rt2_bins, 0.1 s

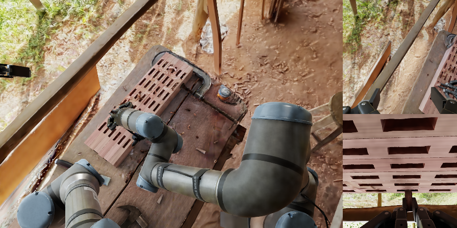R 385 249 109, 38 60 -71, -85 53 0, 14. L 371 467 413, 45 -1 -89, 2 -100 2, 88. Camera 41 0 1004, 37 1 -93, 7 -100 2

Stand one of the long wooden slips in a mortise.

0 128 128 127 128 128 128 254 128 128 128 128 128 128 0
